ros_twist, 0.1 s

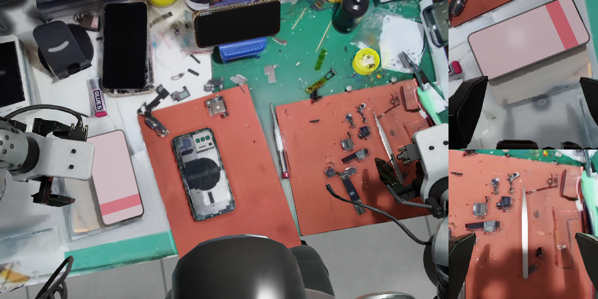R 212 -273 78, 64 13 -76, 19 -98 -1, 82. L 248 223 97, -11 -35 -93, -97 24 2, 81. Camera 110 18 910, 17 -2 -99, -13 -99 0

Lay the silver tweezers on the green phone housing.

right_twist: {linear: {x: -0.003, y: 0.002, z: -0.004}, angular: {x: 0.00, y: 0.00, z: 0.00}}
right_gripper: {position: 0.082}
left_twist: {linear: {x: 0.001, y: 0.005, z: 0.002}, angular: {x: -0.02, y: -0.01, z: 0.05}}
left_gripper: {position: 0.082}
